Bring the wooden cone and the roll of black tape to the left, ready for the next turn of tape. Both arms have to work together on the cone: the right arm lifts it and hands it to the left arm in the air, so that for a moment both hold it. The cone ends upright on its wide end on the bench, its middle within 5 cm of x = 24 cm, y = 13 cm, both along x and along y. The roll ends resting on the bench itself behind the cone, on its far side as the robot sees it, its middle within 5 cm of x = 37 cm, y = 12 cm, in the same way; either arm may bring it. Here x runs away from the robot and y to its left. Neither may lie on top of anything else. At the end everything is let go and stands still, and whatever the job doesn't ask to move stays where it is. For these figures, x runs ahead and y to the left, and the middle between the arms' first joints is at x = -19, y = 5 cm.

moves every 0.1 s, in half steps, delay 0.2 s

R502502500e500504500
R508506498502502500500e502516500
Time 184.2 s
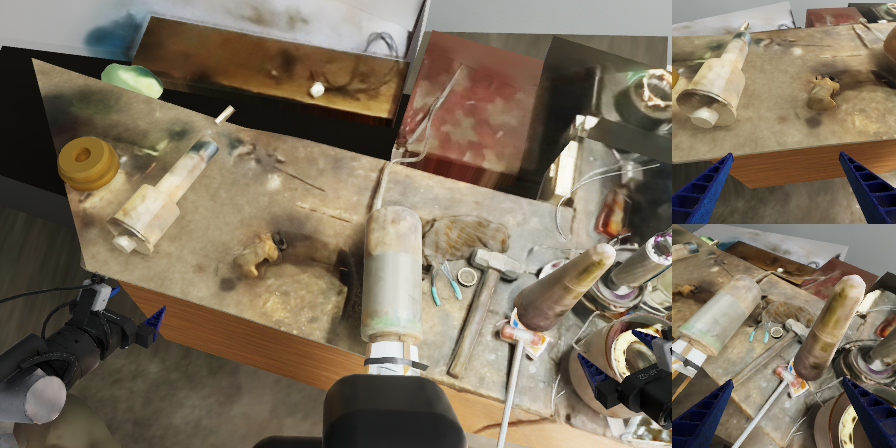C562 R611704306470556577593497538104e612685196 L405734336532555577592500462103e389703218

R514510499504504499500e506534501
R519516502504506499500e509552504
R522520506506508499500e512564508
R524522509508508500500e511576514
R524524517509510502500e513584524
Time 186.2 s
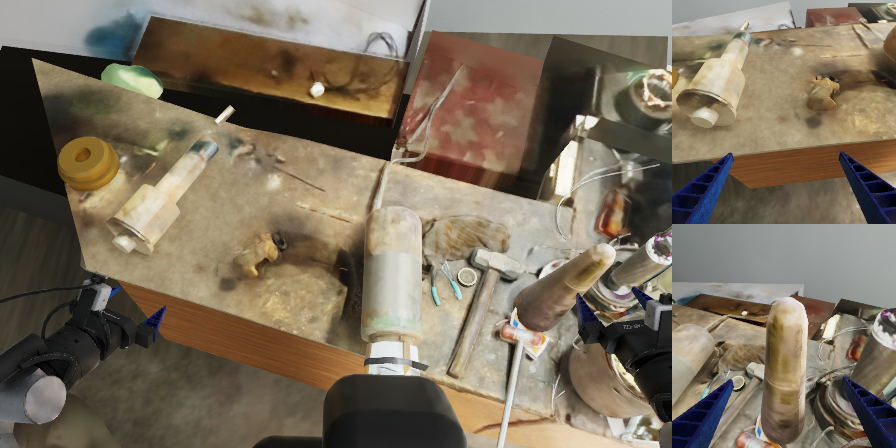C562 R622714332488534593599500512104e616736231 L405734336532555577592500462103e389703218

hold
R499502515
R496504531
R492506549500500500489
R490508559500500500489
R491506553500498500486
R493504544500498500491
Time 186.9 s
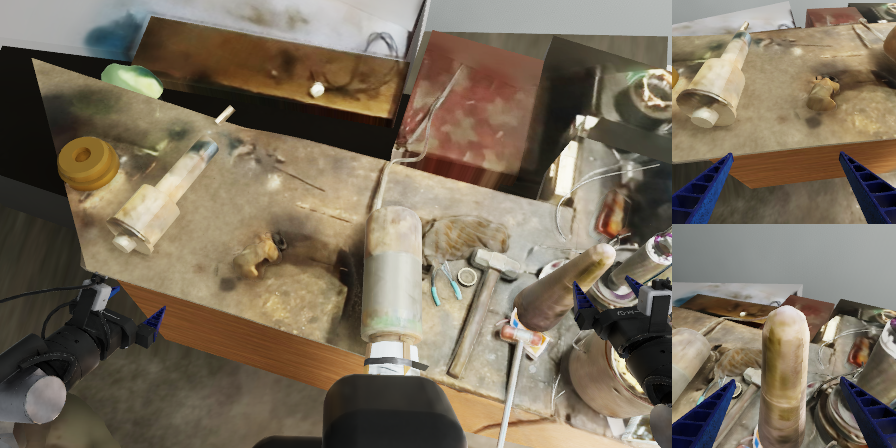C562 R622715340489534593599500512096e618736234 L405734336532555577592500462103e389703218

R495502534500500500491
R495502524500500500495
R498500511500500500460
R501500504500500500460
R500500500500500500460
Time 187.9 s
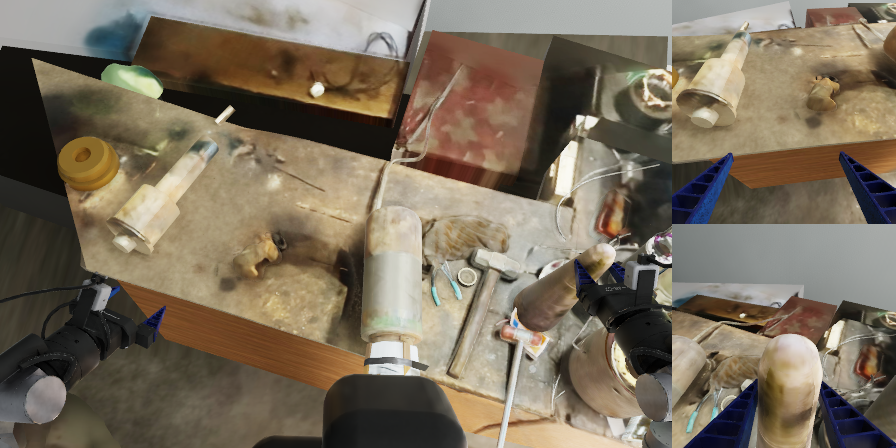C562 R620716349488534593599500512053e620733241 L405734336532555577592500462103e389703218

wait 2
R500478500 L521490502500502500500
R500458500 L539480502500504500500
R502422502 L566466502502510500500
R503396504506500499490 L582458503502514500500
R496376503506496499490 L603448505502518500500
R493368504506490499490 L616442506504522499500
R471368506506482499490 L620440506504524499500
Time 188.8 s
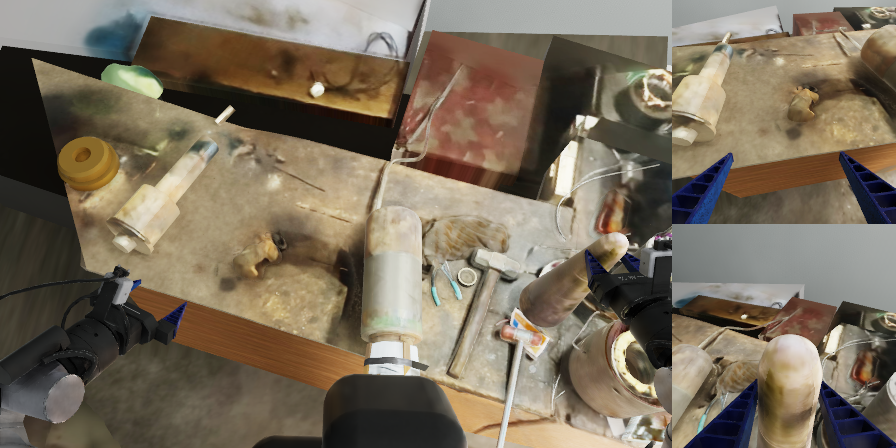C562 R620702349487537592599501513053e626723245 L420727337538554575589499455103e388699221

R449378509504474501490 L619440504504524499500
R415410514504466501490 L619440504504526499500
R397436517504466501490 L619440504504526497500
R381466519504462501490 L617440504504526497500
R379480519504460499490 L617440504504526499500
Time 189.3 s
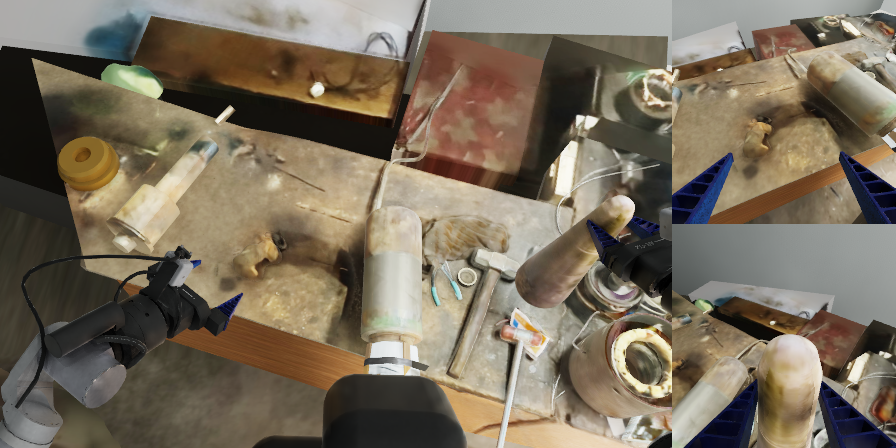C562 R605676351467536587593501536053e631700254 L451711338554552566578499437103e385688236

R377490518502458500490 L616438506504526499500
R377486518504460501490 L616438506504524497500
R379488519503462504490 L615444511504522497500
R377490520502460502490 L615448515504522497500
R383486518504466501490 L614458525504518499500
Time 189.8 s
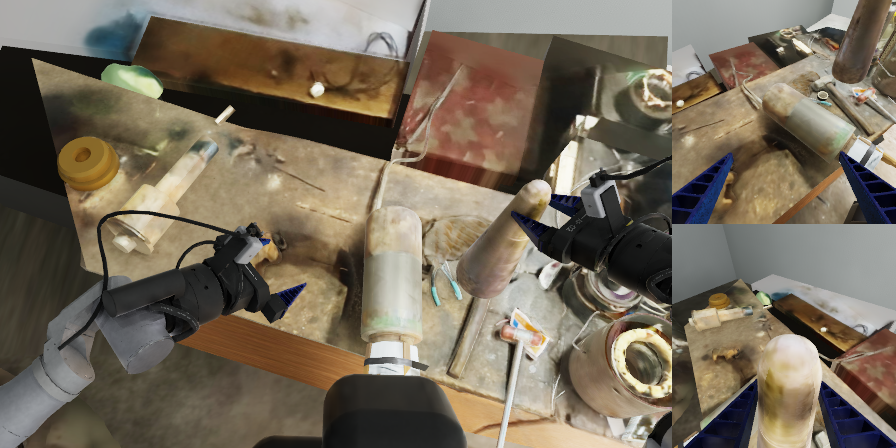C562 R572675356436536568574501568053e629690263 L483696339569549553561499421103e390671256

R385484516505468503490 L609466534502516500500
R397484514505474503490 L596480537500510498500
R411484513502480502490 L580486540502504498500
R430484509502486502490 L564494534
R442484506503490504490 L551496530
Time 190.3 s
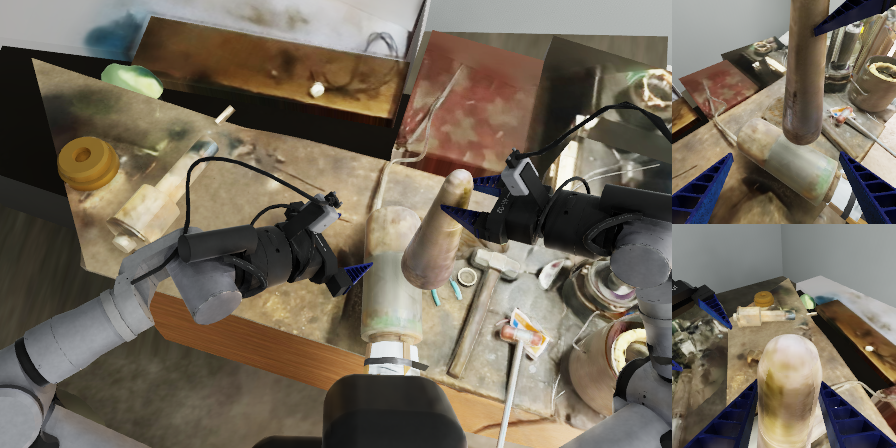C562 R543675360420536548552501586053e621688281 L511688346577547543549500413103e405655275

R462484504 L533498522
R472484502 L521498514
R486484501 L511498506
R491484498 L504498501
R496484499
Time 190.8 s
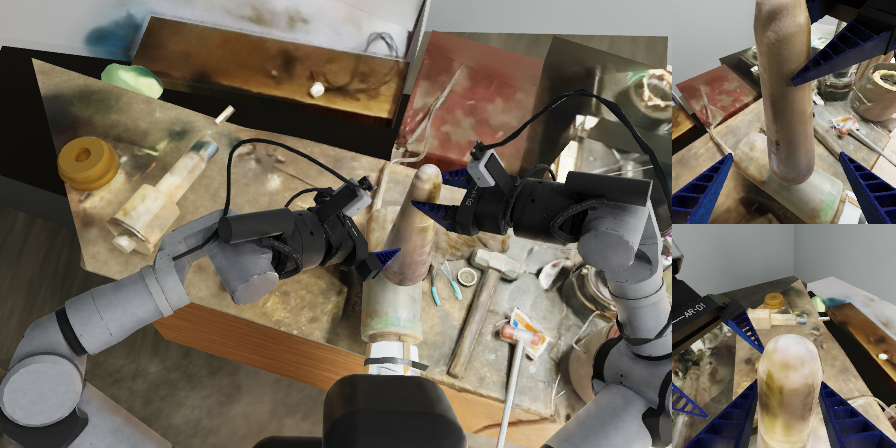C562 R533675362417536544547501588053e615688289 L521688352577547543548500413103e414651282

R496484499
R496486499
R498488500
R498492500
R500492498
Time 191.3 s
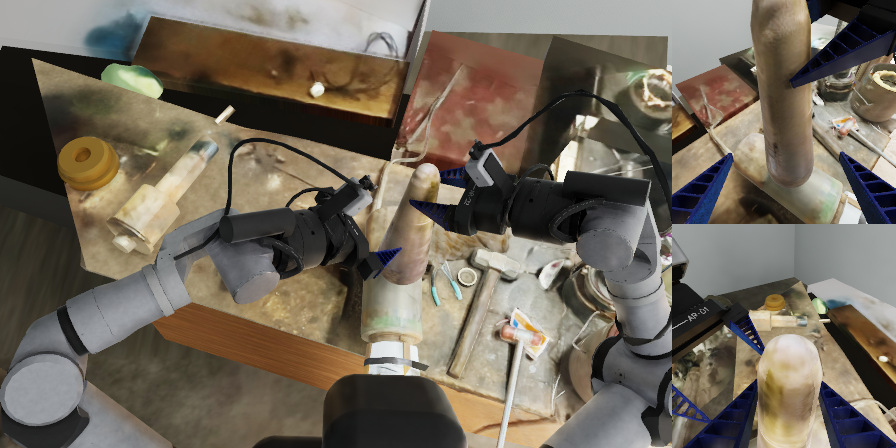C562 R532674362417535544547500588053e615688289 L521687352577547543549500413103e415651283

R500494498
R500494498
R500496498
R500496498
hold
R500496500
R500496500
L516500509
L530500516
L544502525500500500495
L554500532500500500495
L549500529498500500490
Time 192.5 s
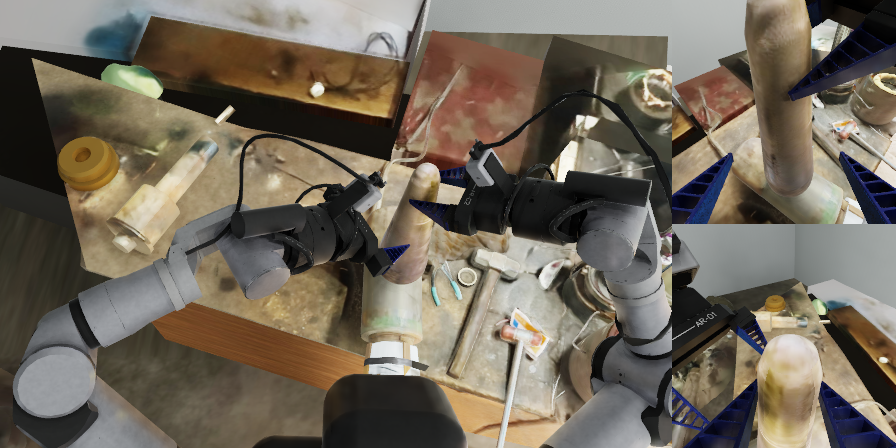C562 R532674361417535544546500589053e615688289 L526687354577547543548500413102e419650285

L540498526500498500492
L526500519500500500493
L517502515
L508502509500500500460
L502502502500500502460
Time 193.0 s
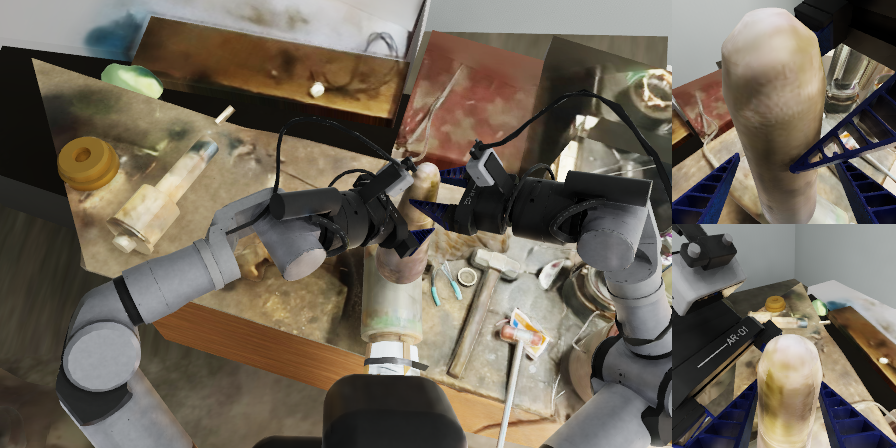C562 R532674361417534544546500589053e615688289 L537687360578547543548500412090e429649291

L498500500500500502460
L500502500500500500460
L500502500500500500460
L500502500500500500460
hold
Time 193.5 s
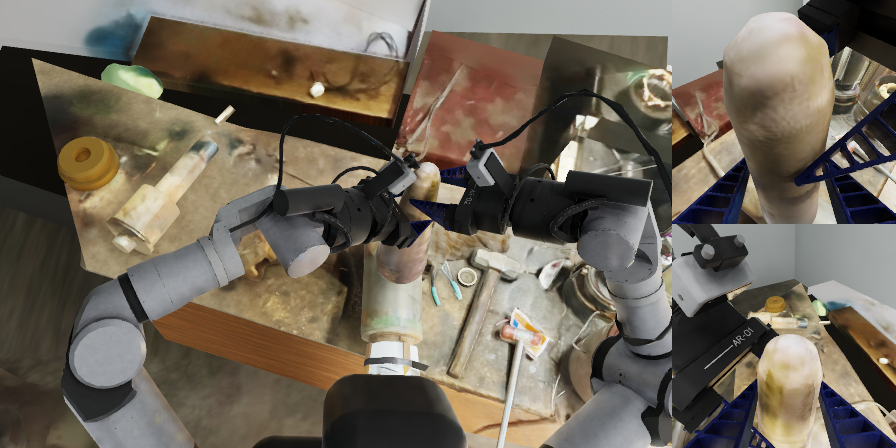C562 R532673361417534544546500589053e615688289 L537687361577547543548500412065e431649292

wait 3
R500500500500500500521
R500500500500500500521
R502504500500500498516
R504514499 L500486502
R521504492 L500486502
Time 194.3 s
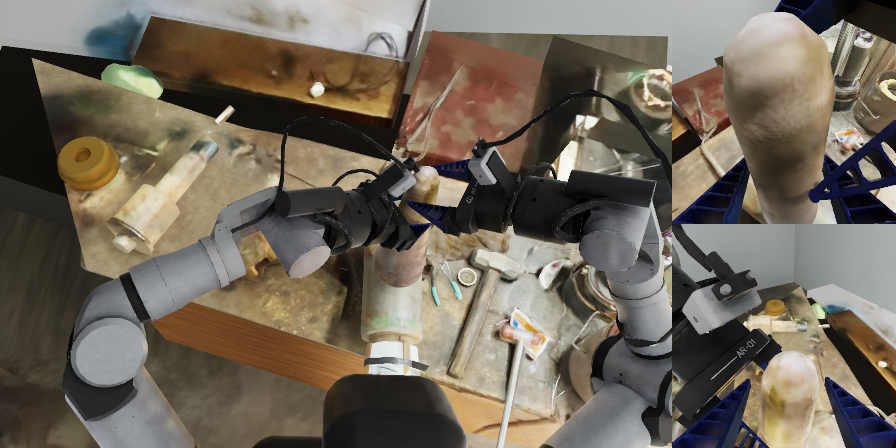C562 R532672361416533544546500589072e615688289 L537689360577548542548499412065e431649292

R535496482 L500488502
R562492473 L490488500
R580496465497502496500 L477488499
R588540480492506493500 L456494493
R585584494489508488500 L440498488
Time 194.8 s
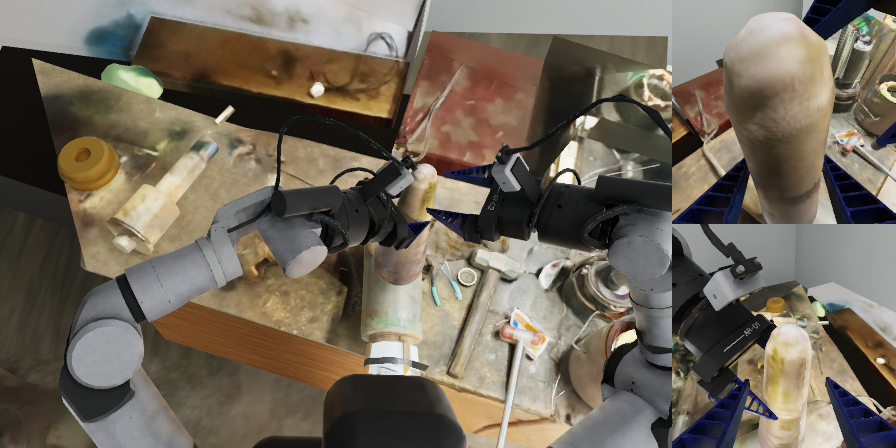C562 R541669356417534544546499589073e618688284 L536688361577547543548499413065e428650291

R575618505487510484490 L419496486500498500490
R565620509487510484490 L408494482
R562626512484510483482 L398498481
R561624510484510481486 L394502479
R561626508484510481480 L396524481498498500490
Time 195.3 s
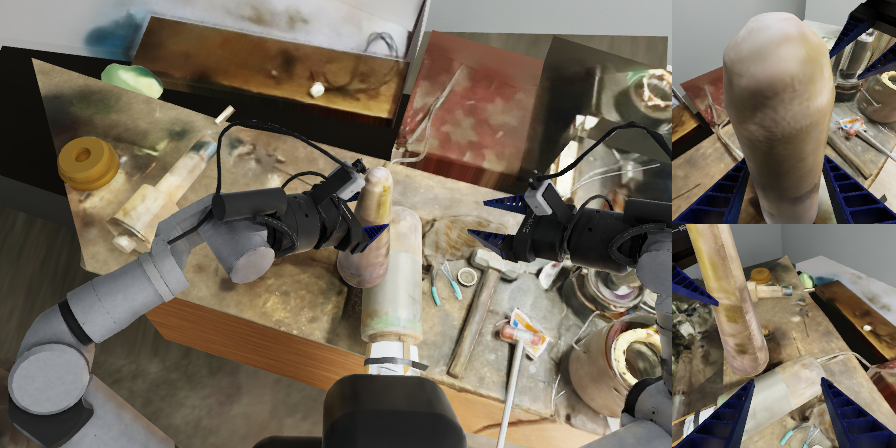C562 R561691357425546547554501584061e625693273 L516686358577547544549500413065e413654284

R561626508484510481486 L402544482
R559626508484512481480 L427576483
R555628509482512481486 L449600488498498498490
R546630507482510483488 L475610489
R540632508484510483494 L488608492
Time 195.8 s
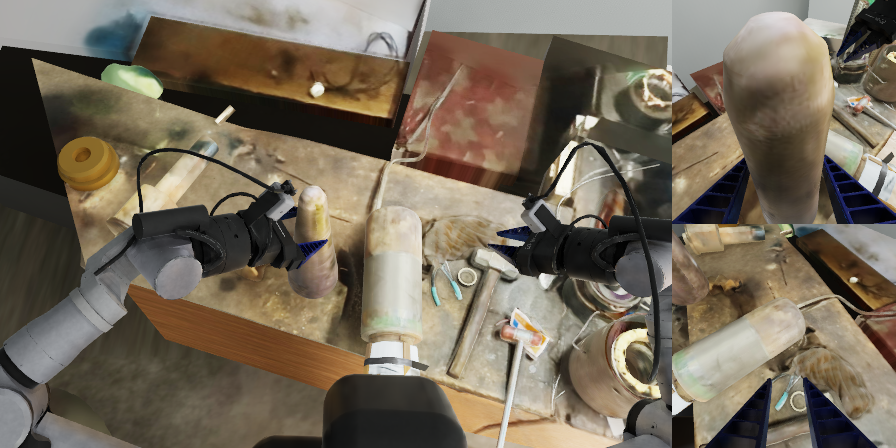C562 R577721360439563548563501578028e627699269 L491697354576547545550501414065e398663273

R532632508485510485500 L499596494
R522628506485508487500 L501586494498498500490
R513614503487506488500 L503568493
R507602503490506490500 L503560493
R502582502492504493500 L503542495
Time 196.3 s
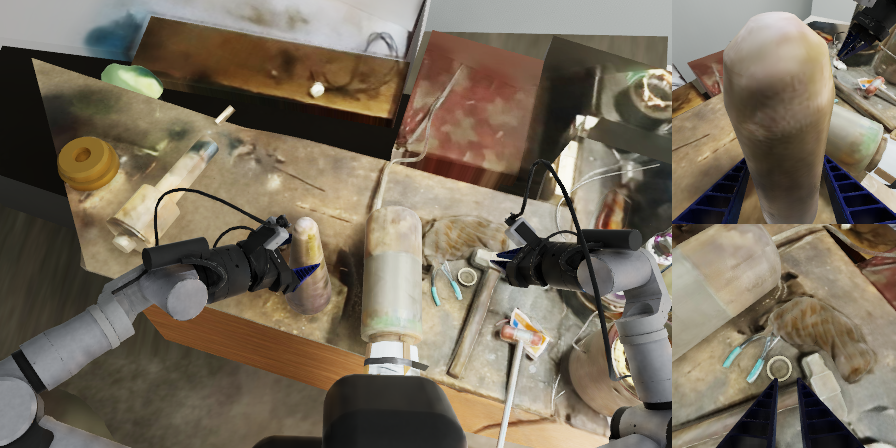C562 R586752364454576545570500572020e625707270 L489721354576547546552501414065e395669273

R500568498493502495500 L505530493
R500548498493502497500 L505514495
R499534496 L505506495
R499518496 L505502497
R499512494 L505500497
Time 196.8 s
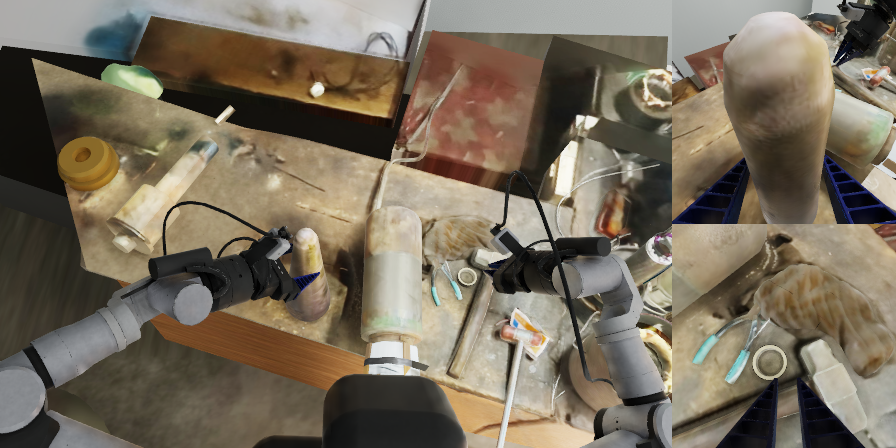C562 R587768366459580543572500569020e623714273 L488729354575547546552500415065e395671275

R499510494 L503500495
R499510494 L503500495
R499510494 L503500495
R499510494 L503502495
R499510494 L503502495
R501506494 L503502495
R501504496 L503500495
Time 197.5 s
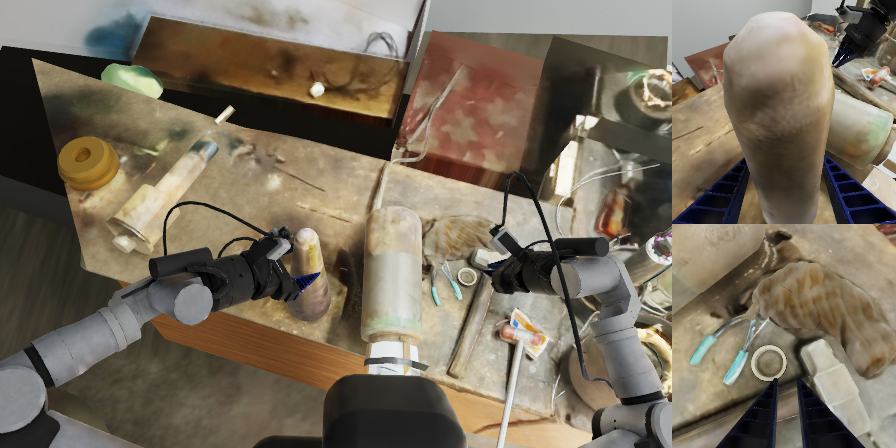C562 R587769366459580543572500569020e622714273 L489729354575547546552501414065e395671275

L503500495
L504500497
hold
R491512504 L504500497
R480522512 L504500497
R477536515 L504500497
R479542515 L502500498
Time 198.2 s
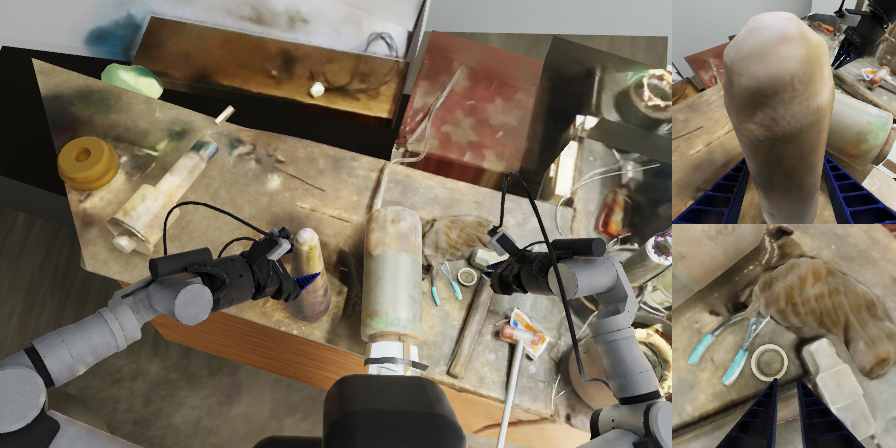C562 R586771366459581542572500570020e622716273 L489729353575547546552501414065e395671275

R487542507
R495536503
R500528502
R498520500
R500508500500500500490
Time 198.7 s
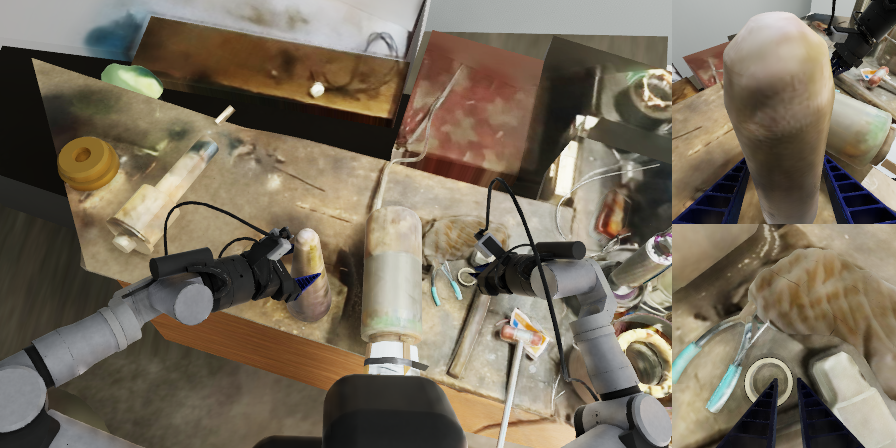C562 R582781369459581542572500570020e618721276 L489729353576547546552500414065e395671275

R500504500500500500490
R500502500500500500492
hold
R500500500500500500494
R500500500500500500494
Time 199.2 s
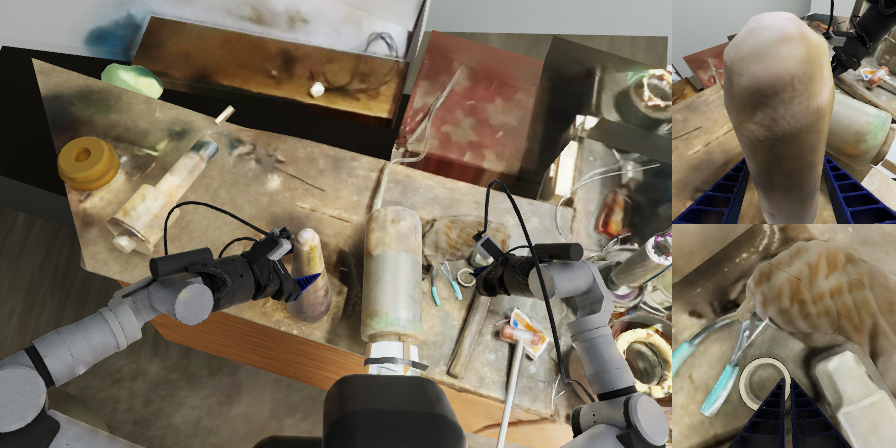C562 R582782369459581542572500570007e618722276 L489729353576547545551500414065e395671275

R500500500500500500495
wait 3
R500478500 L500504500
R500456500 L500506500
R496420503 L500506500498500500539
R494402501 L498506498498500500539
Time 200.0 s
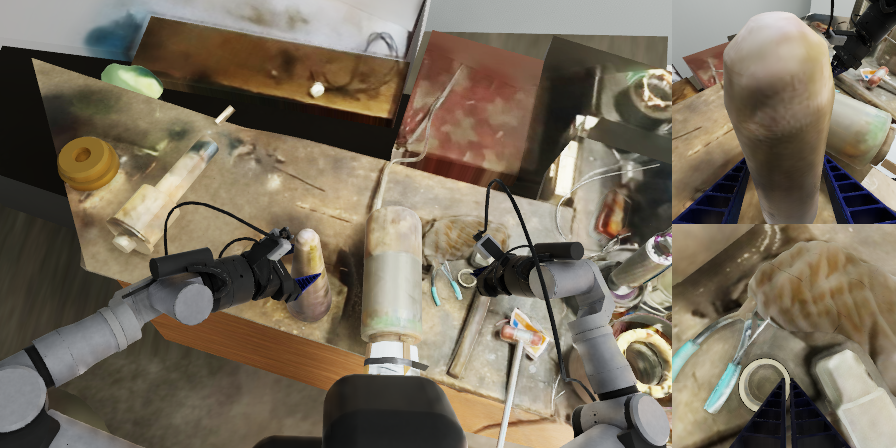C562 R582780368459581542572501570006e618720276 L489729353576547546551500414065e395671275

R479384508502496500495 L497508496498500500532
R468376511502494500495 L497510495498500500512
R437384519504494499495 L485500489
R415402524502494500495 L474492483
R389436525500490500495 L460482474
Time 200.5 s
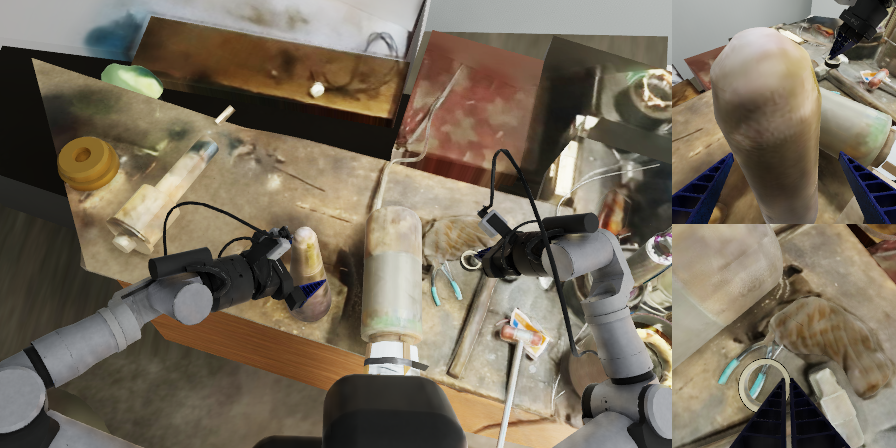C562 R577754370458581541570501571006e617711282 L489728353576546546552500414103e394672274

R382458531502492500495 L448474468
R373482529500494500495 L436468466
R374490531500494500495 L429464466
R373498529500492500495 L433468471
R374498531 L439474480
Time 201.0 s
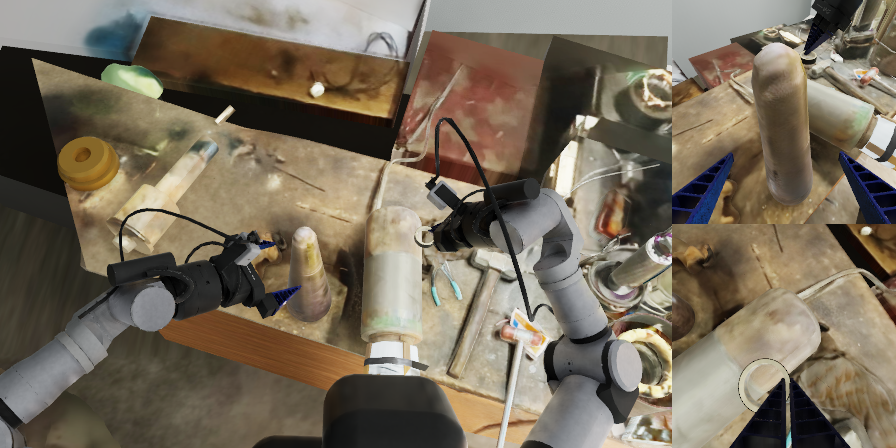C562 R547741377456581539566500575006e602707299 L476720346576546546551500414103e389672260

R374506531500496500495 L448482484
R376512530 L455488489
R383534527 L468494492
R387552526 L476498495
R406580520 L489504496
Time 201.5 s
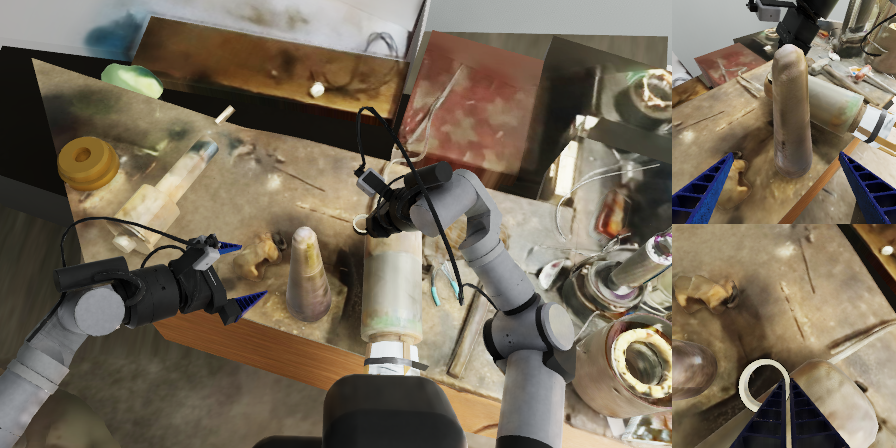C562 R514743385454581537563499578006e578706310 L462713342576546546552500414103e387674249

R421596514 L496506499
R447606509 L500508498
R464606503 L500508498
R482592502 L500508498
R487580499 L500508498
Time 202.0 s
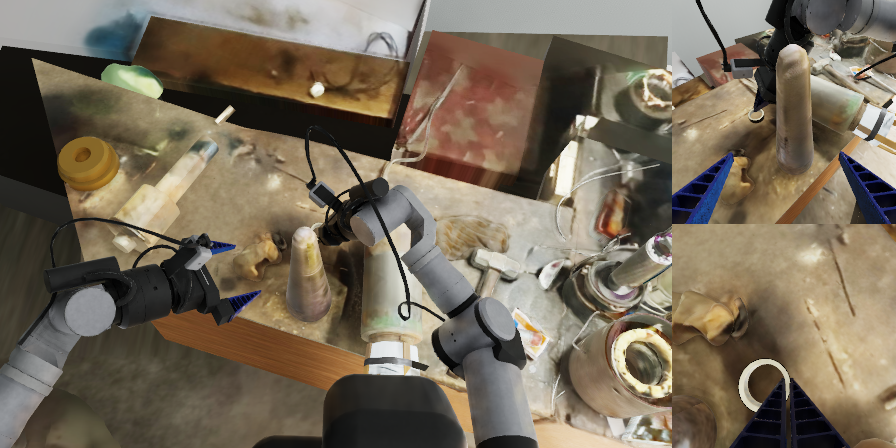C562 R492765390454580538562499578006e558711311 L460712342576546546552500414103e387674247

R494560499 L500508498
R495546497 L498508498e496512501
R498526500 L498506498e496514501
R498514498
R500506500
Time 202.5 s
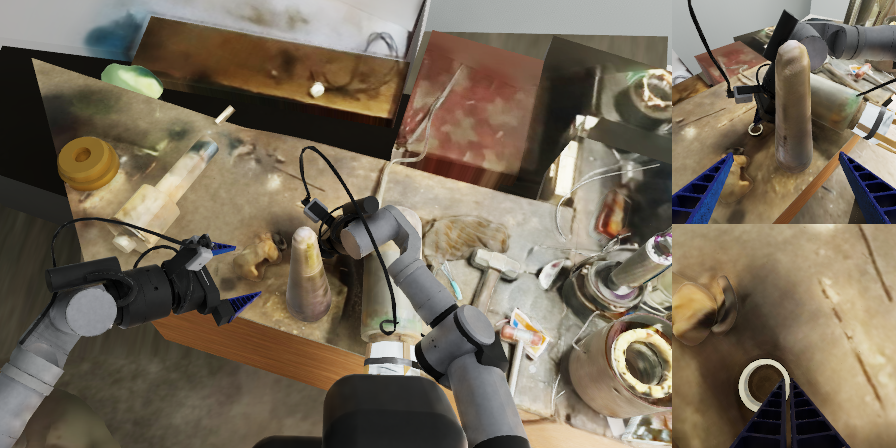C562 R489781390454581537563500578006e552716309 L460713341576547545551500414103e386675248

Re505492503
Re505492503
R507502503
R504502501
R504502501
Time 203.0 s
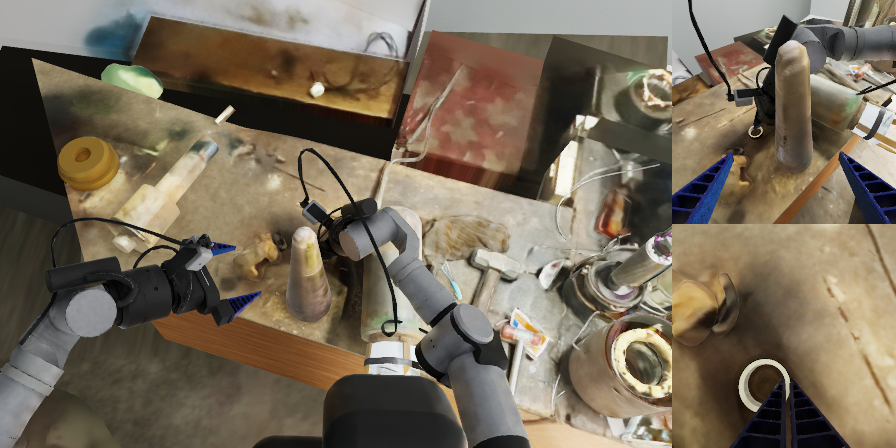C562 R488782389454581537562500578006e551716309 L460713341576547545551500414103e386676248

R504502501
R504502501
R504502501
R504502501
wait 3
R502500500500500500514
R502500500500500500514
R498500498498500500511
R494494499
R492476500
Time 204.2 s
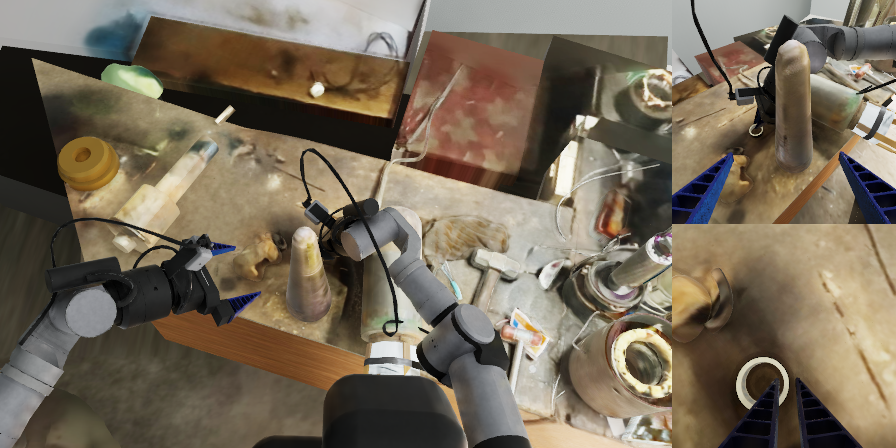C562 R490783390455581537563500578018e552716309 L460713341576547545552500414103e386676248

R492460500
R496430501
R502410500
R509400502
R512400499
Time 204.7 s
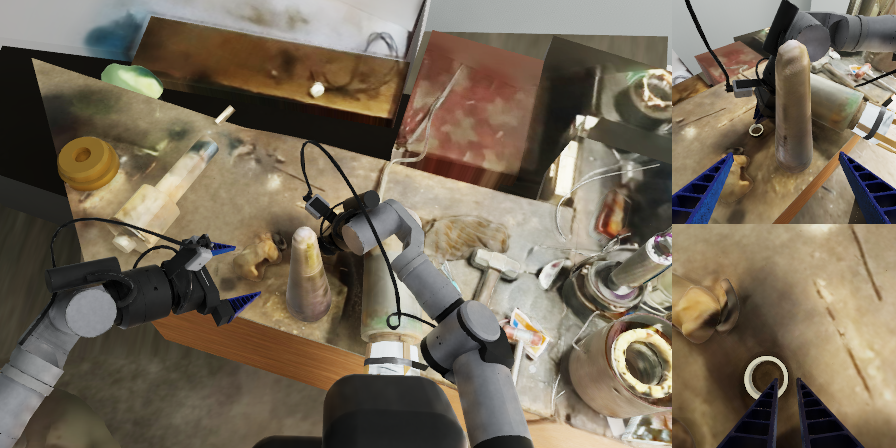C562 R491774389456582536564500577019e554712310 L460713341576547545552500414103e386676248

R515416501e533462509
R512430499
R512454499
R506464499
R498478498
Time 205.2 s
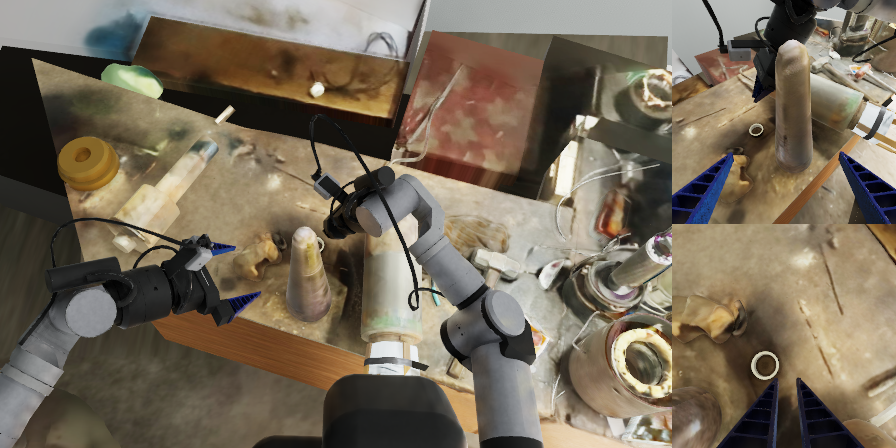C562 R496755390455581537563500577019e561704312 L460713341576547545552500414103e386676248

R494488499
R493494497
R493494497
R493494497
R493494497
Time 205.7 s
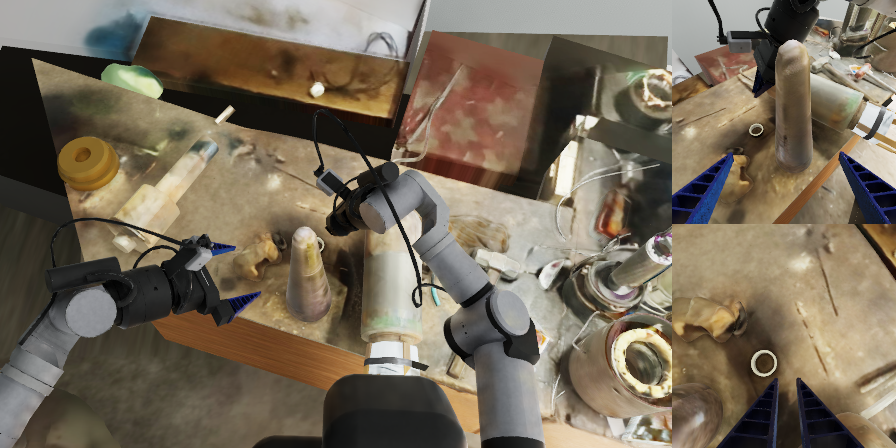C562 R497752390455581537563500577019e562703313 L460713341576547545552500414103e386676248

R494496499
R494496499
R494494499
R493494497
R493494497
R491494498
R494494499
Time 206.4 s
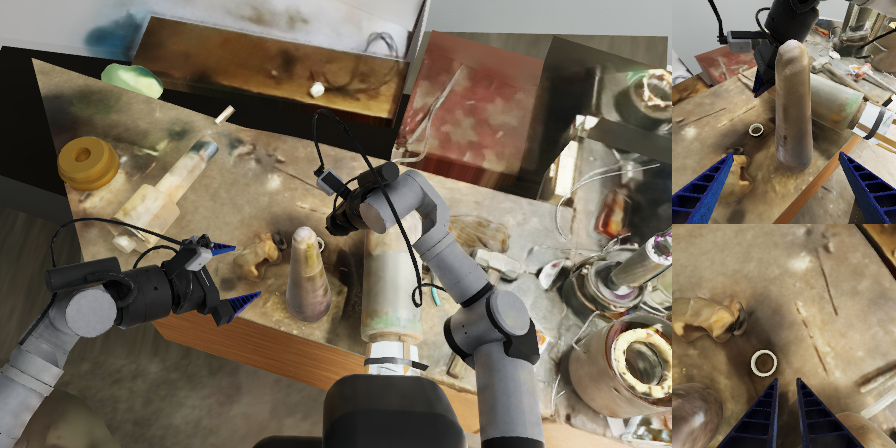C562 R497752390455581537563500577019e562703313 L460713341576547545552500414103e386676248

R494494499
R493494497
R491494498
R493494497
R493496497
R493496497
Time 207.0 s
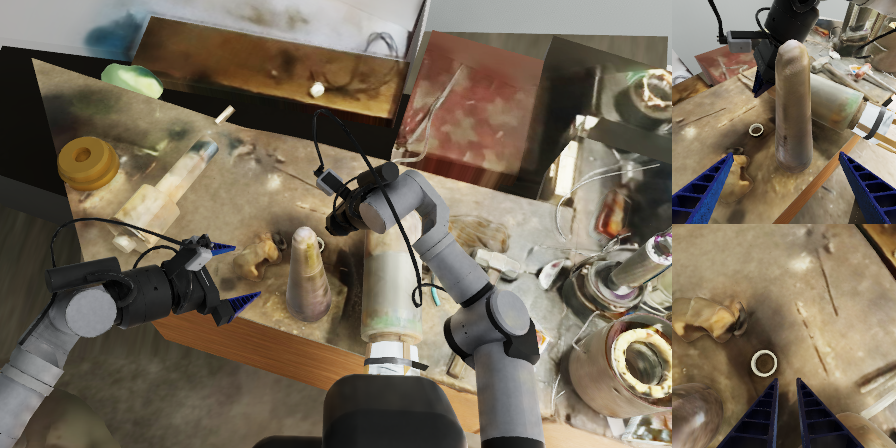C562 R497752390455581537563500577019e562703313 L460713341576547545552500414103e386676248

R494494499
R494494499
R494494499
R493494497
R493494497
R493494497
R494496499
R494496499
R496496499
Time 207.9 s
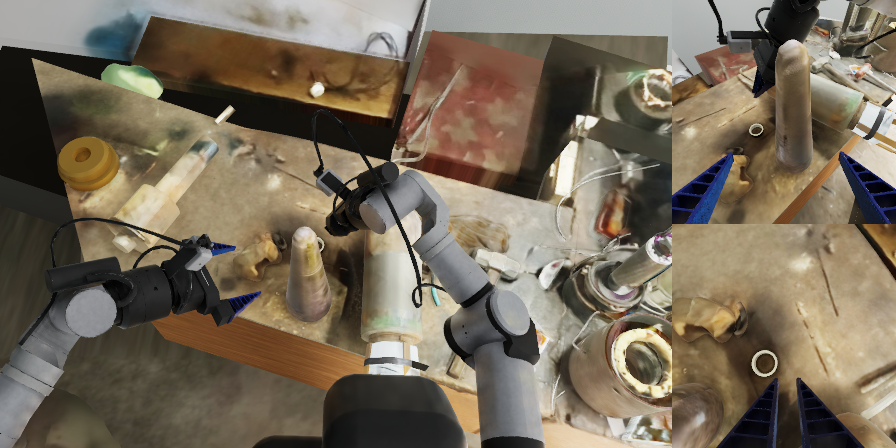C562 R497752390455581537563500577019e562703313 L460713341576547545552500414103e386676248

R494496499
R494496499
R494496499
R493494497
R493494497
R494496499
R496496499
R496496499
R494496499
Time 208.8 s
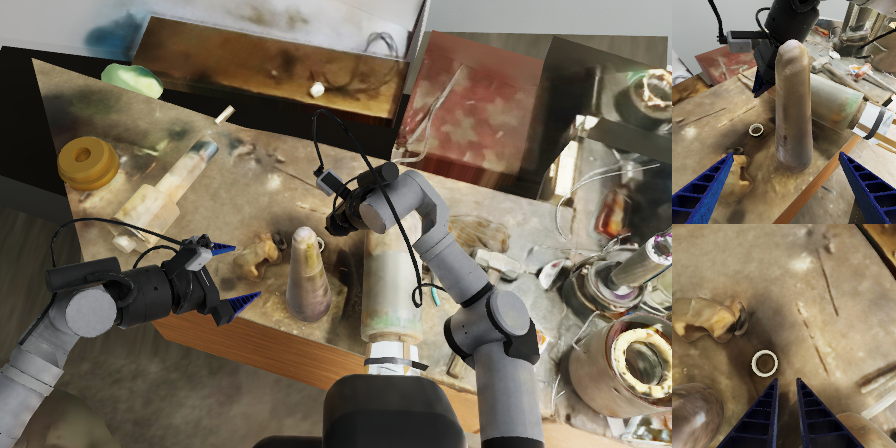C562 R497752390455581537563500577019e562703313 L460713341576547545552500414103e386676248

done
